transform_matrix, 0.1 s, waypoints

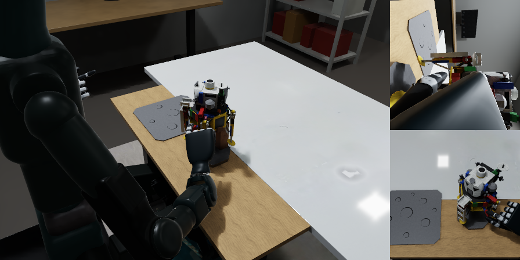R 390 -74 154, 29 95 -5, 4 4 100, 24, tips -30 59 214, -22 100 207, -28 67 143, -46 80 131, -69 90 130. L 183 285 260, 67 -36 65, 73 47 -49, 69, tips 2 46 218, -3 133 213, 16 74 153, 34 84 140, 58 94 142. Camera -34 -789 747, 42 69 -58, 85 -52 -1
right matrix: -0.955 0.037 0.294 0.390 0.295 0.041 0.954 -0.074 0.023 0.998 -0.051 0.154; gripper: 0.024; thumb: -0.030 0.059 0.214; index: -0.022 0.100 0.207; middle: -0.028 0.067 0.143; ring: -0.046 0.080 0.131; little: -0.069 0.090 0.130
left matrix: 0.127 0.733 0.669 0.183 -0.804 0.470 -0.363 0.285 -0.580 -0.492 0.649 0.260; gripper: 0.069; thumb: 0.002 0.046 0.218; index: -0.003 0.133 0.213; middle: 0.016 0.074 0.153; ring: 0.034 0.084 0.140; little: 0.058 0.094 0.142

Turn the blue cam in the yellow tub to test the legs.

right matrix: -0.956 0.034 0.290 0.390 0.291 0.042 0.956 -0.074 0.020 0.999 -0.050 0.155; gripper: 0.028; thumb: -0.030 0.060 0.214; index: -0.022 0.099 0.207
left matrix: 0.129 0.733 0.667 0.183 -0.804 0.471 -0.362 0.286 -0.580 -0.490 0.651 0.260; gripper: 0.073; thumb: 0.002 0.046 0.219
